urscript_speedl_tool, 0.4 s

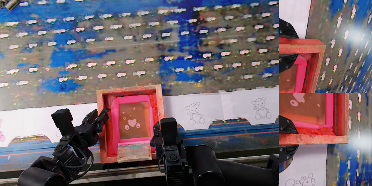R 83 952 63, -4 83 56, 100 -1 9, 21. L -142 948 110, 26 73 64, 91 -40 9, 33. Camera 994, 0 98 19, 100 0 0

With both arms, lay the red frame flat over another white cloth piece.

speedl(in_tool([0.017, 0.217, -0.025, 0.00, 0.00, 0.00]), a=5) # right
rq_move(255) # right
speedl(in_tool([-0.040, 0.210, 0.050, 0.01, 0.02, 0.00]), a=5) # left
rq_move(255) # left
